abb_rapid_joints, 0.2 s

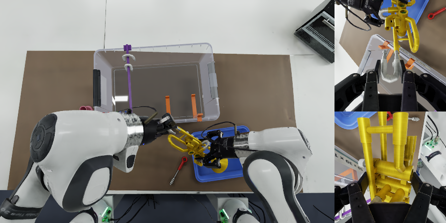R joints -13 -20 25 -136 54 107 102, 389 -132 232, -14 65 -74, -89 24 38, 76. L joints 1 -8 -35 -105 -36 117 129, 472 -8 376, 7 -56 -82, -51 69 -51, 35. Camera 460 4 891, 13 -1 -99, 1 -100 1
T_ROB_R: MoveAbsJ [-13.2,-20.0,25.0,-136.1,53.9,106.6,102.2], vmax, fine, tool0;
T_ROB_R: g_MoveTo 76.4;
T_ROB_L: MoveAbsJ [0.6,-8.0,-35.0,-104.7,-35.5,117.3,128.5], vmax, fine, tool0;
T_ROB_L: g_MoveTo 35.3;

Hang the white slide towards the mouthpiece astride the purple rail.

T_ROB_R: MoveAbsJ [-13.2,-19.7,25.1,-135.7,53.9,106.6,102.3], vmax, fine, tool0;
T_ROB_R: g_MoveTo 36.2;
T_ROB_L: MoveAbsJ [2.4,-3.9,-35.0,-95.8,-25.9,112.0,126.5], vmax, fine, tool0;
T_ROB_L: g_MoveTo 0.0;
